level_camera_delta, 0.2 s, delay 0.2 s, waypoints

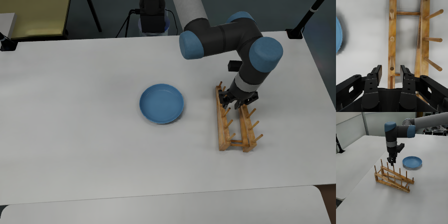R 237 694 353, -3 100 0, 100 3 -4, 34. Camera 864, 1 91 42, 100 -1 0

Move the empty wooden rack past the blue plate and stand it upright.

R501540501501499499493
